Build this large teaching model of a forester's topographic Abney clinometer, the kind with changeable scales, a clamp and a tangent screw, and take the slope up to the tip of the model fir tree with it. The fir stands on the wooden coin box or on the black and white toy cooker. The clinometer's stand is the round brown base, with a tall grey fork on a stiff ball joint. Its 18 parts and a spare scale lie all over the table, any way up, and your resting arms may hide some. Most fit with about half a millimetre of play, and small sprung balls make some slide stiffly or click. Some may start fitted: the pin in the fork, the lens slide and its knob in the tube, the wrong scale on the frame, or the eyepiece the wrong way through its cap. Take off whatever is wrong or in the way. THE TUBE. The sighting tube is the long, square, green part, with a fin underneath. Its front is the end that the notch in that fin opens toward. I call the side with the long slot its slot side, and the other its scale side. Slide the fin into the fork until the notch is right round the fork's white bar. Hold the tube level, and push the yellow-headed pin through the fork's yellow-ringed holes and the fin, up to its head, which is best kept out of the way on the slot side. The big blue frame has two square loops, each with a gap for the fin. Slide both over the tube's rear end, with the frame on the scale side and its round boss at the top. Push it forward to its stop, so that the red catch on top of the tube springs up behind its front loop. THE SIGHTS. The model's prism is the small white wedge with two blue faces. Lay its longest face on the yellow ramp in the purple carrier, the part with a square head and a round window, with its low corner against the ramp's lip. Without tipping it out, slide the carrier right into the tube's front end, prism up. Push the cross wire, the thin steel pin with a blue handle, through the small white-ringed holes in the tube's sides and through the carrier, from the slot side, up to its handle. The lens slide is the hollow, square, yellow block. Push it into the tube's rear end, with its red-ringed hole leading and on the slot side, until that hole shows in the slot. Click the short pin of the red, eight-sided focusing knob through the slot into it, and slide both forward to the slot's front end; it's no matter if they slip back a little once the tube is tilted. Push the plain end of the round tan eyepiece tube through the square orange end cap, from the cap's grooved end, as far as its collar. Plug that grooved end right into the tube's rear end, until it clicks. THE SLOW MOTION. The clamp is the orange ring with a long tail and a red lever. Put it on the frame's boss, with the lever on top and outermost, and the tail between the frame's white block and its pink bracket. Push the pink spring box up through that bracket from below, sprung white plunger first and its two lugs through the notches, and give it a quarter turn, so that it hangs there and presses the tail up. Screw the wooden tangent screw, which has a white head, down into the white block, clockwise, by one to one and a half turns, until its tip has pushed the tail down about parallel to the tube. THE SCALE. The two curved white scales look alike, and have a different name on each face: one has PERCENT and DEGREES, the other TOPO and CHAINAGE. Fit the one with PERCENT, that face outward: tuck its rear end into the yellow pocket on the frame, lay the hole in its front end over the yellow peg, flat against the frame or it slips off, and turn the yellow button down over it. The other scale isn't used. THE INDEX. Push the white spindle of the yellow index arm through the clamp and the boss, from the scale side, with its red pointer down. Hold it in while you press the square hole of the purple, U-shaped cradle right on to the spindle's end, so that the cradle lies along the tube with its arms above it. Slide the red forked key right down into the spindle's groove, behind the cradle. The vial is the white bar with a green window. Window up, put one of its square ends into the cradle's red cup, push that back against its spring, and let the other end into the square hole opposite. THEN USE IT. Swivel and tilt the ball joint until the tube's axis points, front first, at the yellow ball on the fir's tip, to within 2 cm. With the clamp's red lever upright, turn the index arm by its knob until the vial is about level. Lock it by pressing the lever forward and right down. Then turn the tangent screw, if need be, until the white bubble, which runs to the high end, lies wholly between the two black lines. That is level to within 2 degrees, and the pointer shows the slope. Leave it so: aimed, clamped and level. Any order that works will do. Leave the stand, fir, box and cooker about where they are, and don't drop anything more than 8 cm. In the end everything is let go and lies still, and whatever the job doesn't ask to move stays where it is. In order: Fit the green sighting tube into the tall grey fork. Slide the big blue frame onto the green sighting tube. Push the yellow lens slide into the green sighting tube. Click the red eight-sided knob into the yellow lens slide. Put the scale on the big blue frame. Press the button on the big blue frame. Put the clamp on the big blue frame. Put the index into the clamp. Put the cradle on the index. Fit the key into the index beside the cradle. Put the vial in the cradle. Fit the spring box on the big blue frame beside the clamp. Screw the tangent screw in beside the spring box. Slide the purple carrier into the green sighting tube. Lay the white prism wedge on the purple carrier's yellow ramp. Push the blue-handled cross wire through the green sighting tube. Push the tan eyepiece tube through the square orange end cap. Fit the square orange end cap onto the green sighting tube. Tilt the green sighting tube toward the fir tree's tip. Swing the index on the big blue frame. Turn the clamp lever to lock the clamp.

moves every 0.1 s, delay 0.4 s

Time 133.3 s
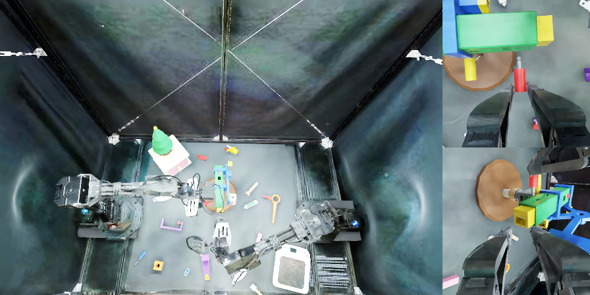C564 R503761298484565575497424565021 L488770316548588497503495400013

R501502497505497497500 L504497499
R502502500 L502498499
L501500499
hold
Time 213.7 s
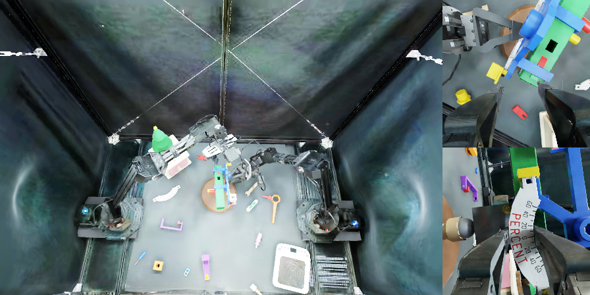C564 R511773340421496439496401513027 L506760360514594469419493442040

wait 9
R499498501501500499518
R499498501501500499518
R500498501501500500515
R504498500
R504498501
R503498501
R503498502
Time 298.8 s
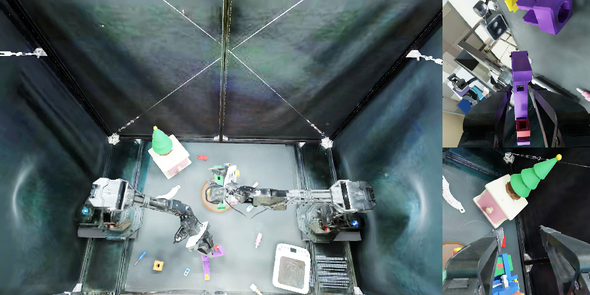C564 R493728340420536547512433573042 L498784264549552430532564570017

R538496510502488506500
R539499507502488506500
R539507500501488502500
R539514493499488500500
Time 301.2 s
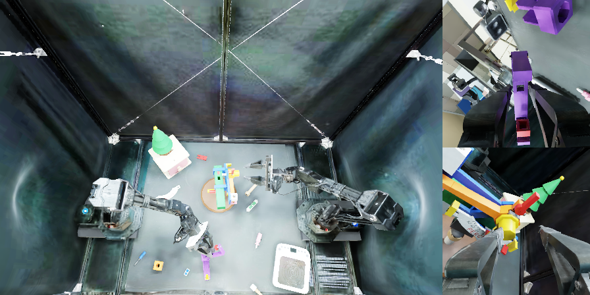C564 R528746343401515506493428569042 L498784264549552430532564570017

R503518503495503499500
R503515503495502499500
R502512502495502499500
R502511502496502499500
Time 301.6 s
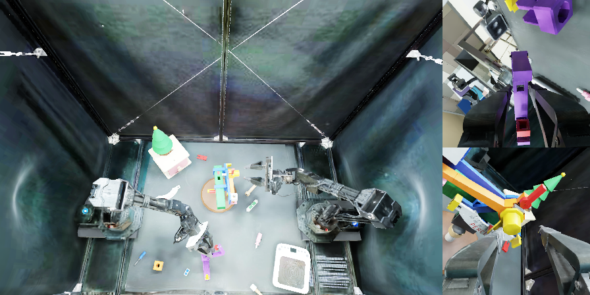C564 R529750344401515507494427568042 L498784264549552430532564570017

R503511502496502499500
R503511502495502499500
R501508501497501499500
R501505502
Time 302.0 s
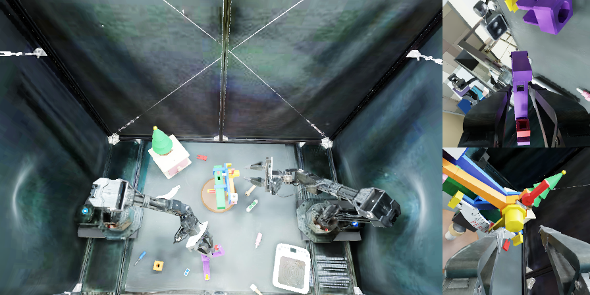C564 R529750344401514508495427569042 L498784264549552430532564570017

R501502501
R501502501
hold
hold
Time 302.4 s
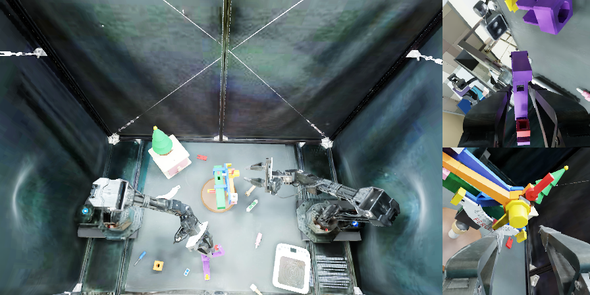C564 R529753344402516509495430571042 L498784264549552430532564570017

hold
hold
hold
R492500501
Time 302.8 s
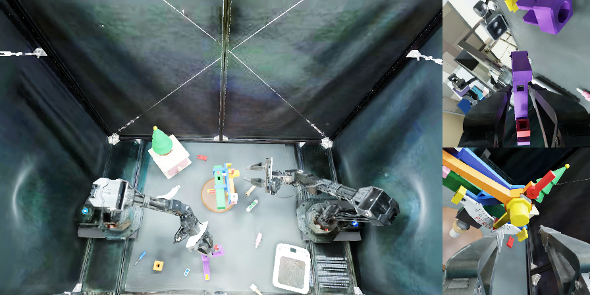C564 R529753345402516509495430571042 L498784264549552430532564570017

R487501501
R484498501500499501500
R484497500
R486497501
R487496500
R487495499
R488496500
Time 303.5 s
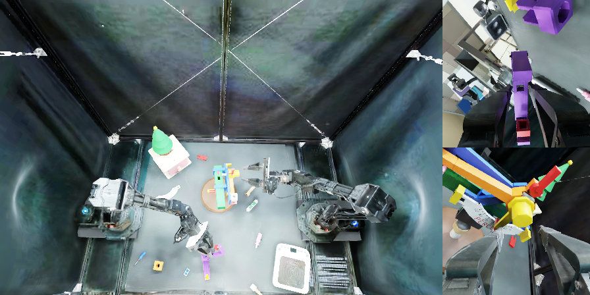C564 R526755345402517509495432573042 L498784264549552430532564570017

R488496500
R489495500
R491494500
R494493499
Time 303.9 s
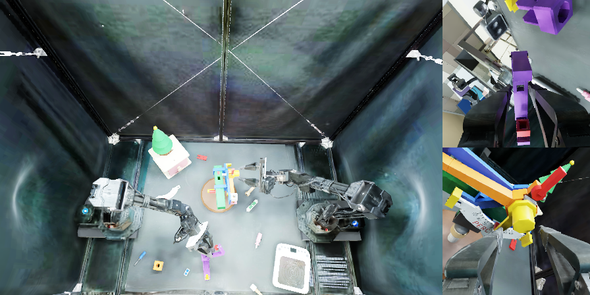C564 R523756346402517509495432573042 L498784264549552430532564570017

R495493499
R496493499
R496494499502499501494
R496494499503499501494
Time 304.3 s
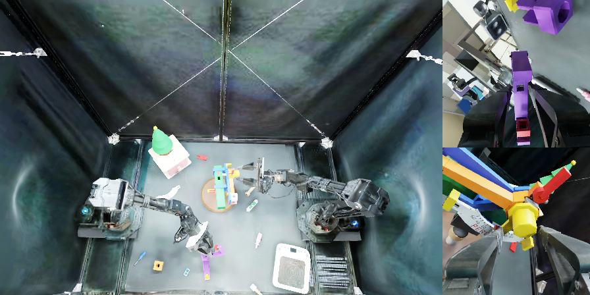C564 R521757346402517509495432573042 L498784264549552430532564570017

R497495499
R498496500
R499498499
hold
R500499500500500500487
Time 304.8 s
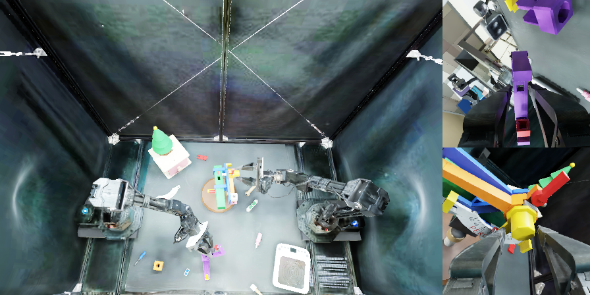C564 R521756346402516509495430572037 L498784264549552430532564570017

R500499500500500500487
R500499499500500500494
hold
hold
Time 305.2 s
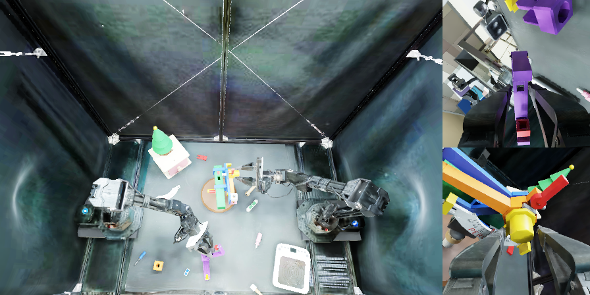C564 R520755346402516509495430571031 L498784264549552430532564570017

hold
R500499500500500500475
R500499500500500500475
R501500500500500500476
hold
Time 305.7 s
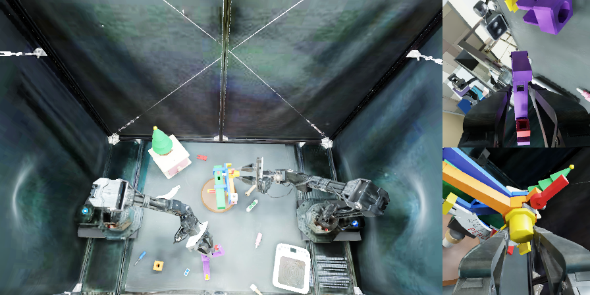C564 R520755346402516509495430571026 L498784264549552430532564570017

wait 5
L497492510497496500490
L494485519495493500490
L489475532492488500490
L487468541489485500490
L482467543488483500490
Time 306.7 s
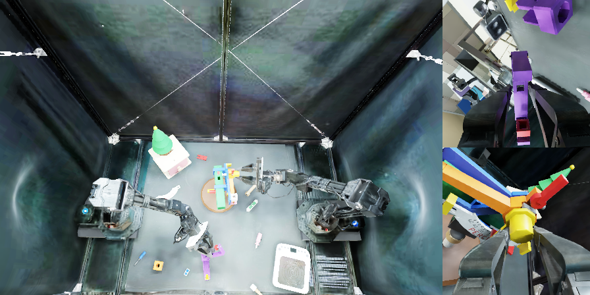C564 R520755345402516508495430571026 L497785265549552430531564570017

L478468542487483500490
L483472540488482499490
L491475538488482498490
L502479537489482497490
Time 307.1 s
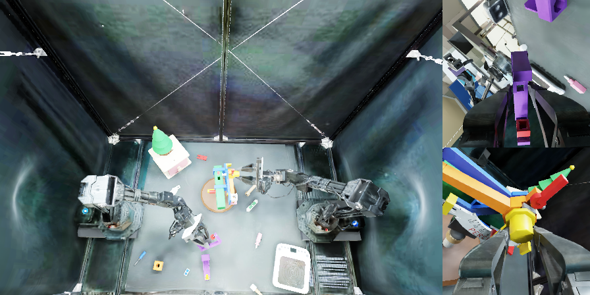C564 R520755345402516508495430571025 L493775277560545433520572566017

L508481537489481497490
L507488525492487498490
L507488526493488498490
L507487532492485497490
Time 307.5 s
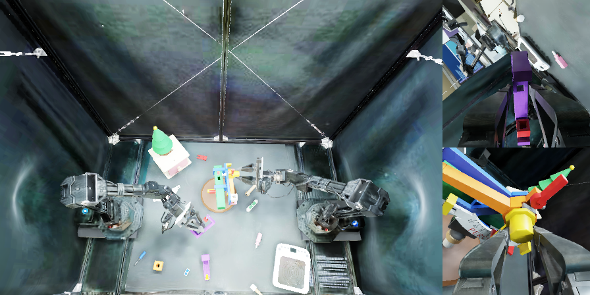C564 R520755345402516508495430571025 L490766290574535442508581558017

L505489527493488497490
L505489529493487497490
L505487533492486496490
L503489528494488497490
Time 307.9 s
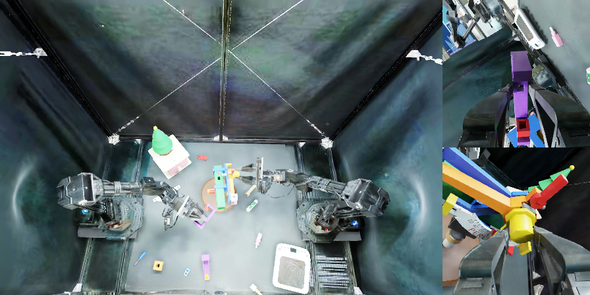C564 R520755345402516508495430571025 L493761300584527453501586551017

L502489531494487497490
L501488535493486496490
L501490529495488497490
L499490532494487496490
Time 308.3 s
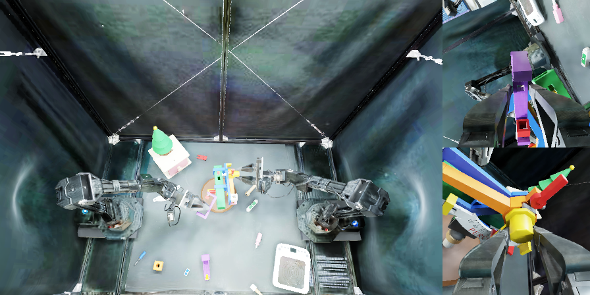C564 R520755345402516508495430571025 L495758311591520464497590544017

L497489535493486496490
L497491530494488496490
L496489533494487496490
L496489536492486495490
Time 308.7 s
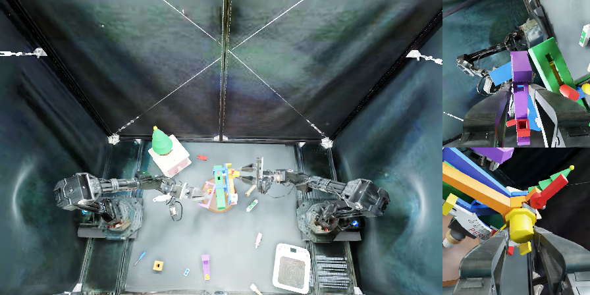C564 R520755345402516508495430571025 L495754320596515477495593536017

L496491530494488496490
L500495528491489496490
L504498528489488496490
L504499522491491497490
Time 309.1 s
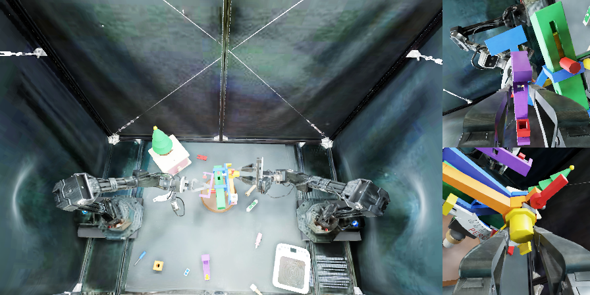C564 R520755345402516508495430571025 L494751332599509491494596528017

L510502515491494497490
L516505510490496498490
L518506507490497498490
L518503502491499497490
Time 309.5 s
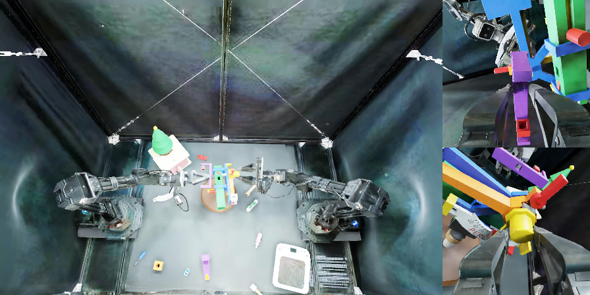C564 R520755345402516508495430571025 L494750341600505504495598516017

L512500500495500498490
L511498500496500498490
L511499500497500498490
L512499499497500498490
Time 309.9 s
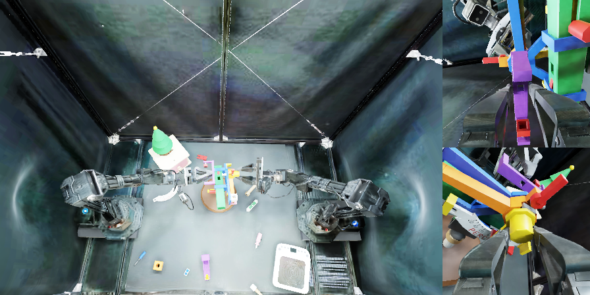C564 R520755345402516508495430571025 L498753344600505508495600505017

L512499499497500498490
L512499499497500498490
L511499499497500498490
L508498499
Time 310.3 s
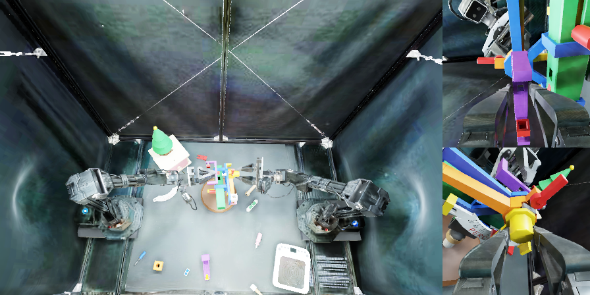C564 R520755345402516508495430571025 L501755345599504509496600501017

L506495499
L505495498
L505495498
L504495498
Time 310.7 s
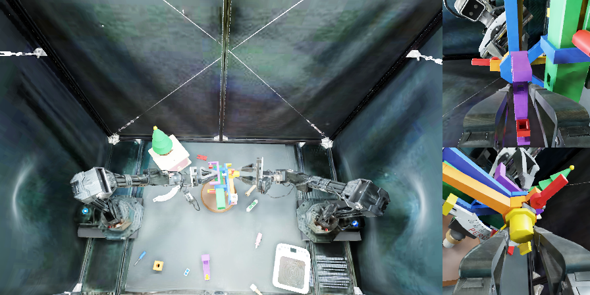C564 R520755345402516508495430571025 L503756345599504510496600497017

L504495498
L503497499
L502497499
L501498499
hold
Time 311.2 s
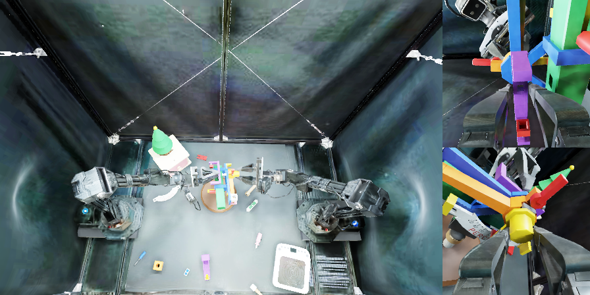C564 R520755345402516508495430571025 L504755345599503510497600497017

hold
hold
hold
hold
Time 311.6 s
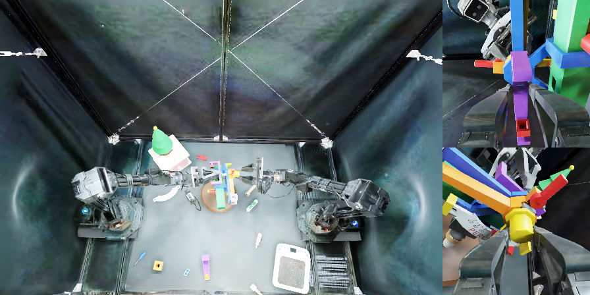C564 R520755345402516508495430571025 L504755344600503510497600497017

L501500500
L501500499501500501490
hold
hold
L501498500
L500498501
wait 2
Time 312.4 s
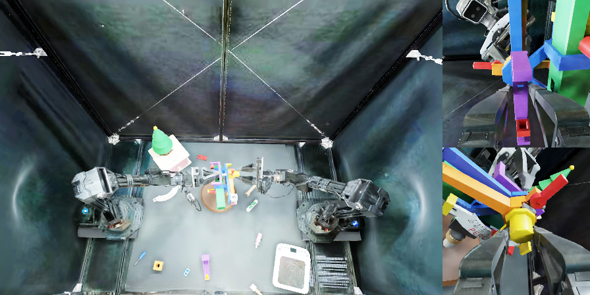C564 R520755345402516508495430571025 L505755344599504509496600497017

hold
L500498500
L501497500499500500490
L502497500
L503498499
L504500499
L503501499
L503502500
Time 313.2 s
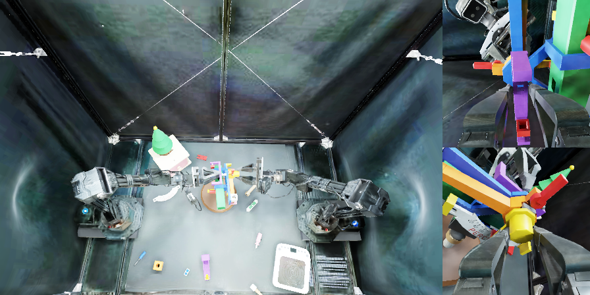C564 R520755345402516508495430571025 L505754344599504510496600498017

L505502499
L507502500
L509501500
L508502498
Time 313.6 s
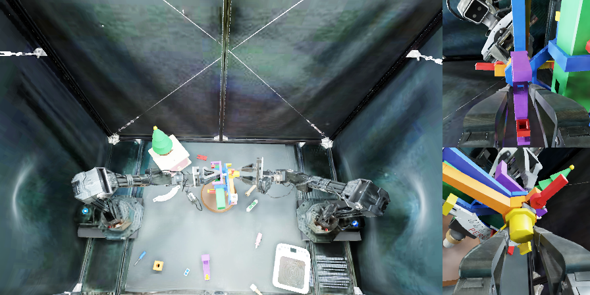C564 R520755345402516508495430571025 L506754344599504510496600498017

R497499498 L507501497
R497499498 L506501497
R497499498 L506501496
R497499498 L506501497
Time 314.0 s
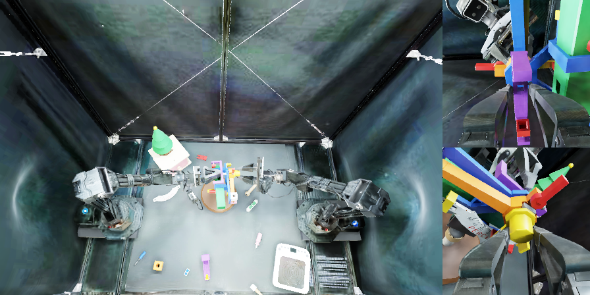C564 R521755346402516509495430572025 L506754345599504510496600497017

R497499498 L506501496
R497499498 L506502496
R497499498 L506501497
R497499498 L506501496
R496500498 L506502496
R496499497 L506502496
R497499498 L506501496
R497500498 L506500496
R497499498 L506501496
R497499498 L506502496
R496500498 L506501496
R497499498 L502501497
R497499498 L499500499
R496500498 L499501498500501500490
R497499498 L496500498
R497499498 L493501500
R497499498 L492500500499499500490
R498500500 L493501501
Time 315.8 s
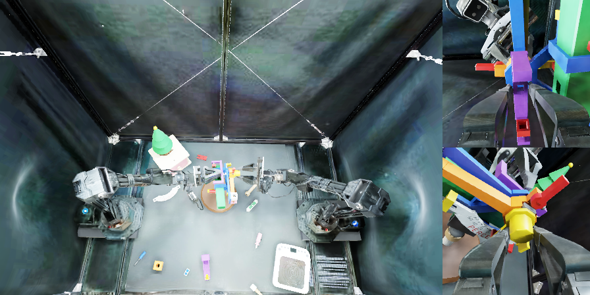C564 R521755346402516509495430572025 L506754345599504510496600498017

L495502501
L495506501497500502490
L496508499496500504490
L496507499497500503490
